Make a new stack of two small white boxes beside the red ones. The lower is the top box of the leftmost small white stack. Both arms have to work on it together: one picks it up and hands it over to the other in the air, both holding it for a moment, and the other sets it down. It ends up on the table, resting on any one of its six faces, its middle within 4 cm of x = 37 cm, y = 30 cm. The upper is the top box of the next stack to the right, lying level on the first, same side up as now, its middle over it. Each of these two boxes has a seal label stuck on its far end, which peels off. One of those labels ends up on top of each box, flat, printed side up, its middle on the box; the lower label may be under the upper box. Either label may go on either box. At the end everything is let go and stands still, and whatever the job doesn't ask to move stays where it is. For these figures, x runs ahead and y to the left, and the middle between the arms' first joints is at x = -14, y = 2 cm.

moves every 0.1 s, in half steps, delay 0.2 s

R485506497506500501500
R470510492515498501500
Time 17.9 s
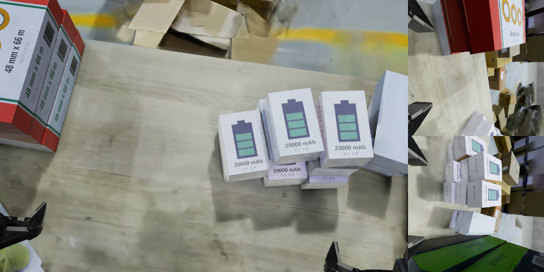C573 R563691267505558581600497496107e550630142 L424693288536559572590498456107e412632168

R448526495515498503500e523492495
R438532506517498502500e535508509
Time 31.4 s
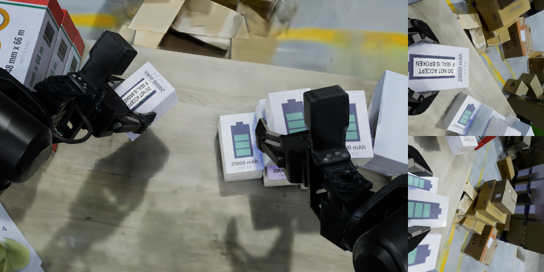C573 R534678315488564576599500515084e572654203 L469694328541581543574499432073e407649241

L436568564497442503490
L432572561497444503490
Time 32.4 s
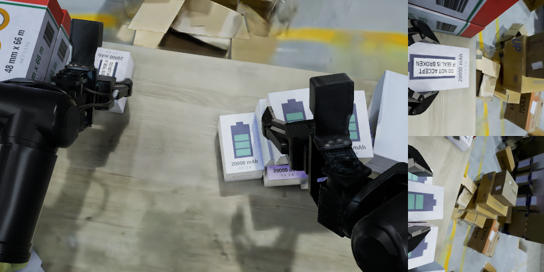C573 R535678317490564576599500513084e572654205 L450719346509583555598501483073e427654242

L496502501500502502511
hold
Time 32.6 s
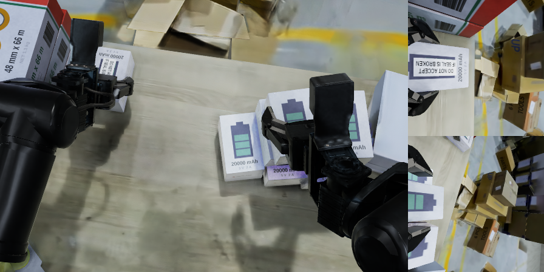C573 R535678317490564576599500513084e573653205 L451719346509583555599501483078e426654243

hold
L499502496
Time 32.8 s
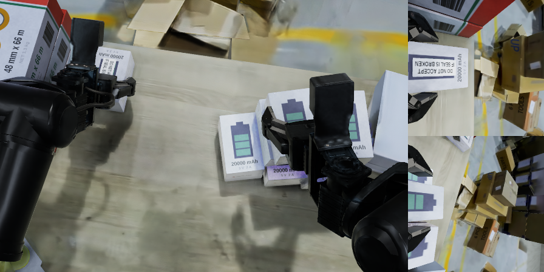C573 R535678317490564576599500513084e573653205 L450718347509583556598502483085e425654243

hold
hold
hold
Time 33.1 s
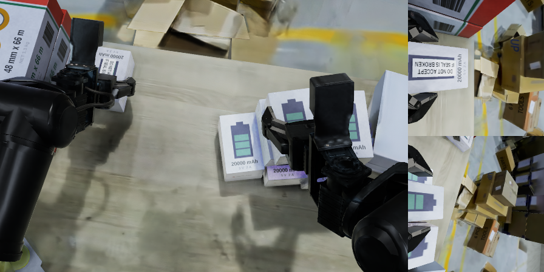C573 R535678317490564576599500513084e573653205 L450719346509583555598502483085e425654243

hold
R499506504 L500492498
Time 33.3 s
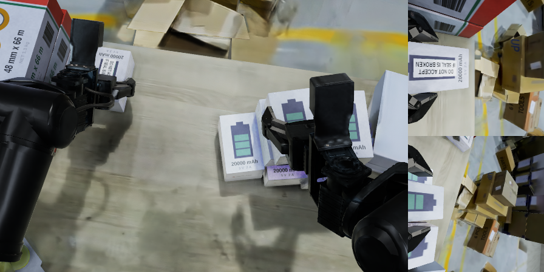C573 R535678317490564576599500513084e573653205 L450719346508583555598502482085e425654243

R498512509 L499486496
R498514511500498500500 L497476497
R497512513 L497470495
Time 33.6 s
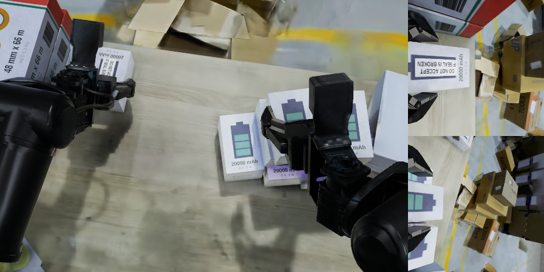C573 R535679317490564576599500513084e573653205 L451718346509583555598502482085e424654243

R500516508 L498462490
R498518502 L501460485e480498494
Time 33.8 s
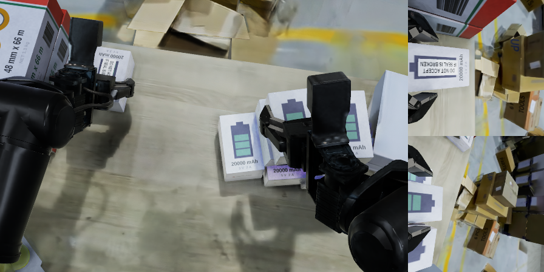C573 R535681318489564576599501513084e573653206 L450716345509583555598502482085e424654242

R500514498 L506458480e480498492
R497510497 L501456477
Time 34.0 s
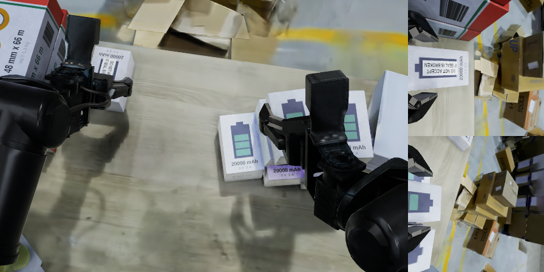C573 R535682319489564576599501514084e573653206 L450712344509583555598502482085e423654241

R489506496 L509454469499504496500
R480508494 L515450466499506494500
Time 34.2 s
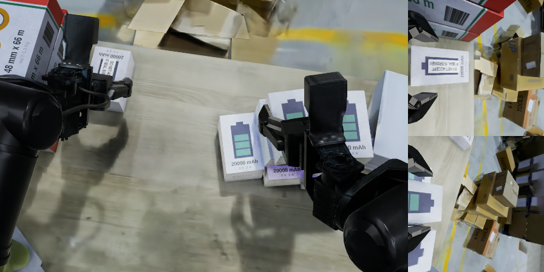C573 R534683319489564576599500514084e573653206 L451708341508583555598502482085e421654240

R476508493 L516448464498510492460
R472510492e497500503 L522444462497516488460e465492498
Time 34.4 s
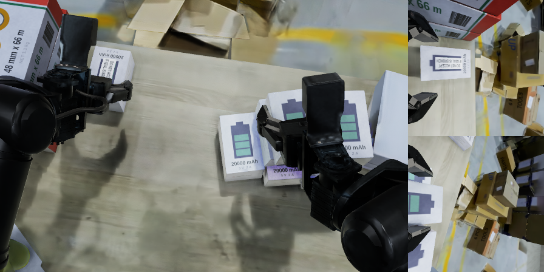C573 R534683319490564577599499513084e573653206 L452702337511584554598500479085e421654238

R482510482e506498492 L520442463495520485462e452486507
R493512471 L509442465495522487481
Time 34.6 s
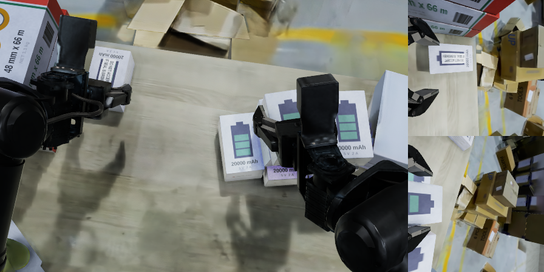C573 R532684319490563577599500513084e572654206 L455698333517584552597496475066e420654237

R501512467 L515440468496524484492
R501512467 L520440469496524482500
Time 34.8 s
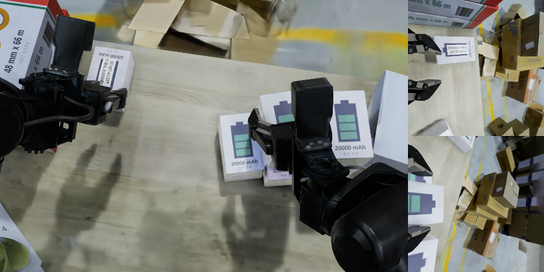C573 R531684317490563577599500513084e573653204 L458691327528584546593488465039e414652238

R503510467 L508448472495524487500
R503510467 L506452474495524487500e433460521
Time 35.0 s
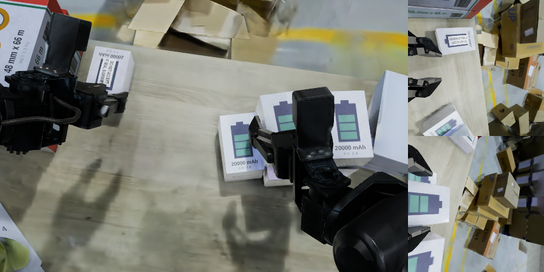C573 R531685314490564576599500513084e574653201 L461685323539582541588481456037e409650240

R501508479498498498471 L506460474495526485500
R500504492498498498471 L505466476495526485500
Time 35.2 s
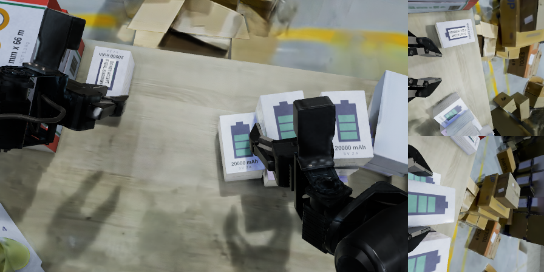C573 R531686312489564576599500514084e575653199 L462681321545581537584476451037e404647241

R497502497500500500480 L501470479495526485500
R495500497500500502483 L502470481495526485500e428432516
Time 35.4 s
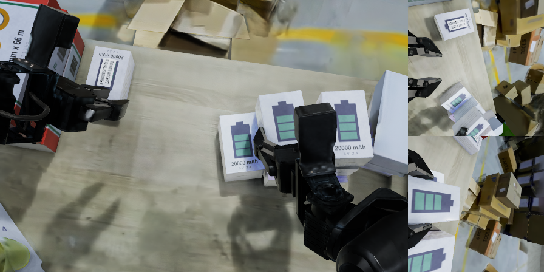C573 R532687310490564576599499514073e576652198 L463676317555578528575468442037e395641243

R486488493502496500484 L500472482495526487500e430426518
R477474489506492499484 L497478478493526487500
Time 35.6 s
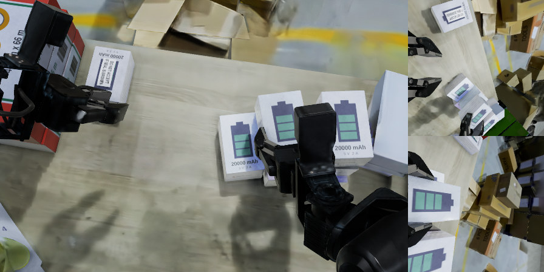C573 R532687310490564576599499513073e576652198 L464672314563574521566462435037e389635245

R460460486519484494490 L500478480493526485500
R450454487530476487490 L502474481495524485500
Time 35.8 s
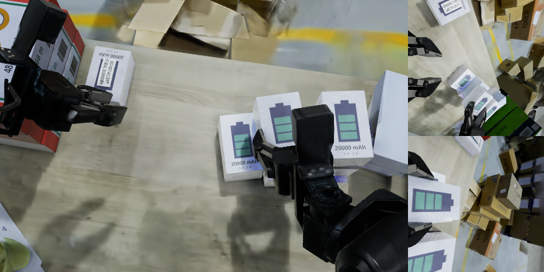C573 R529685308488564576599499517073e577652197 L464670312569571512557456430037e383629246

R434462478533466484490 L502474481495524485500e474456514
R429466477539462483490 L503474479494526483500e479460515
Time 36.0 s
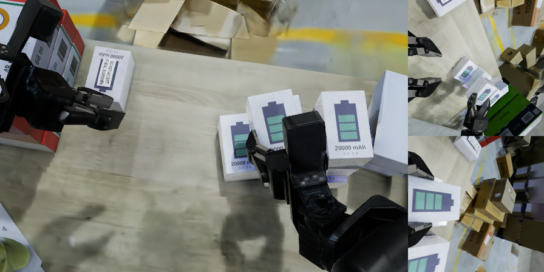C573 R526682308486558580598494521073e579651197 L465667310573568505550452427037e381625247

R427466475541460483490 L501480479495526485500
R426472470539460481490 L507484476495526485500
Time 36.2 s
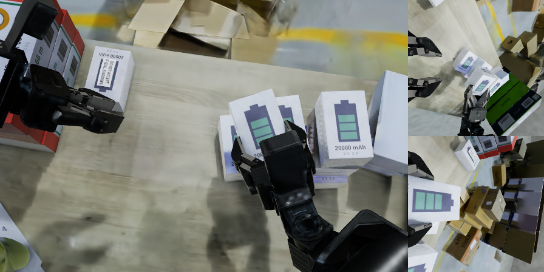C573 R520678306479548585593484532073e584648196 L465664307578563496539447424037e379622248

R425474459541462481490 L511488475495526485500
R423472450541462483490 L512492473492526483500
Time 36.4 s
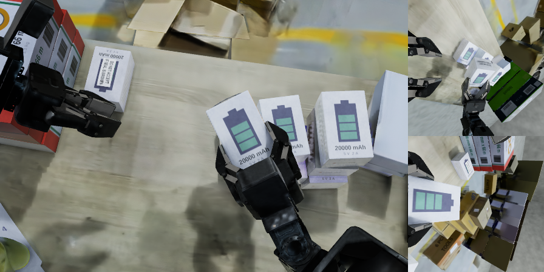C573 R512675303469537588587473542073e589646196 L466662304580558487528444422037e378619250

R418476438539462481490 L513496475493522485500
R418474436539462481490 L513500477495520487500
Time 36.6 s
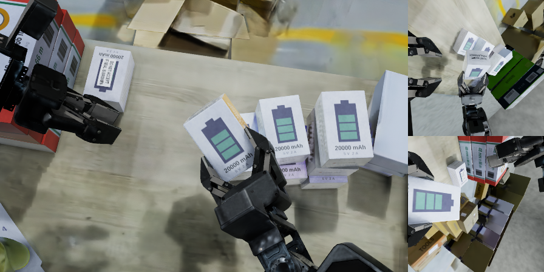C573 R504673299460527588578460548073e592644198 L467661301582553477516440422037e378618251

R428478446532468487490 L514500480497516488500
R445480457526474490490e497502505 L511500485498514490500
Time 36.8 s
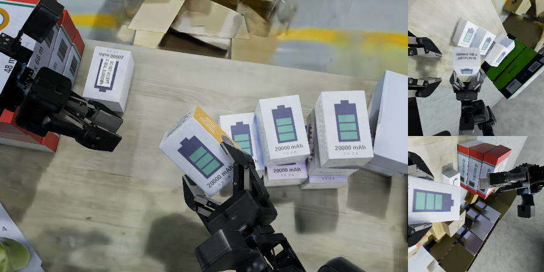C573 R496671292450518585568447551072e593643199 L468661298582548469507438422037e378619252

R471484480515486495490e496502499 L507500494499508494500
R490490494 L504500501
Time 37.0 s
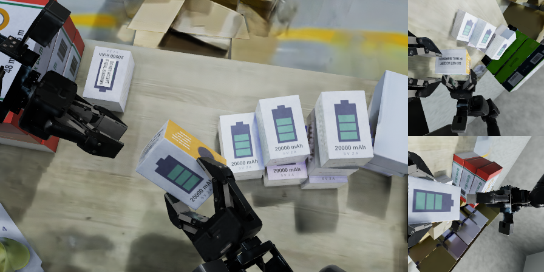C573 R490669287441512580559438553073e594643200 L469661296582544464500437423037e379619252

R496490501
R496490501
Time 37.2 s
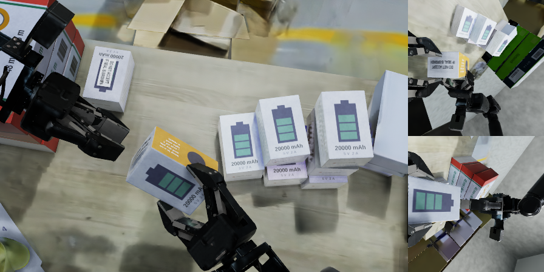C573 R488669285438511578556436553073e594643200 L469661295582543462498436423037e380620252

R496490501
R496490501
R496490501
R498492500
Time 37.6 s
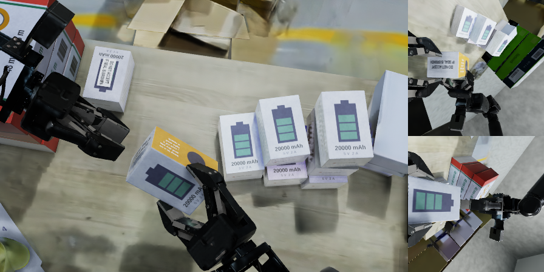C573 R487669285438511578556436553072e594643200 L469661295582543462497436423037e380620253

R500494500
hold
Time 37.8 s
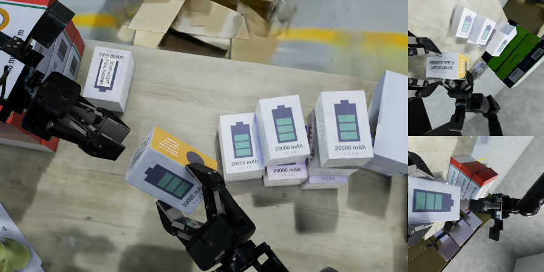C573 R487668285438510578556436552072e593643200 L469661295582543462497436423037e380620253

hold
hold
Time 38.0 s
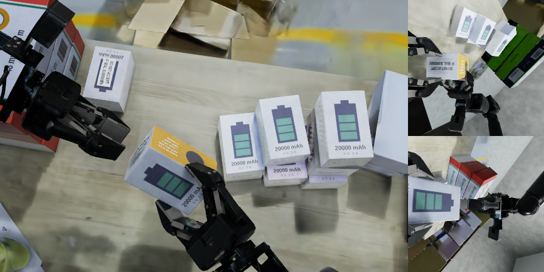C573 R487668285438510578556436552072e593643200 L470661295582543462497436423037e380620253

hold
L510506498
L521512493500500498500
L524514488
L522516489498500498500
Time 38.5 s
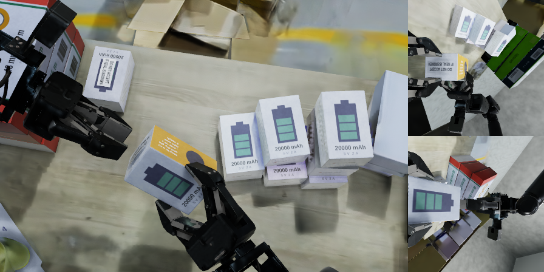C573 R487668285438510578556436552072e594643200 L471661295582542462497437423037e380621253

L516512490
L510508492
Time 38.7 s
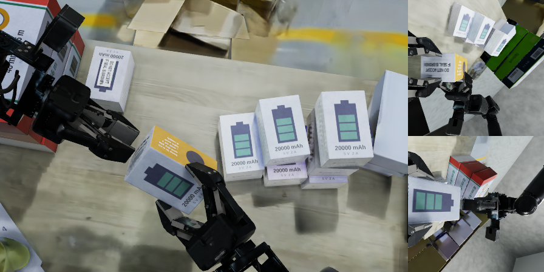C573 R487668285438510578556436552072e594643200 L473662295583542462497436423037e381622253

L503506495498500500478
L503504495498500500478
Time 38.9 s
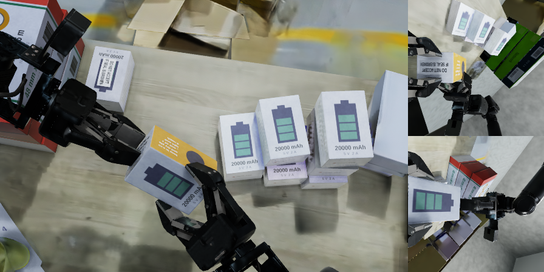C573 R487668285438510578556436552072e594643200 L475663294583541462496436423037e382623253

L501502496498500500486
L499502496500500500492
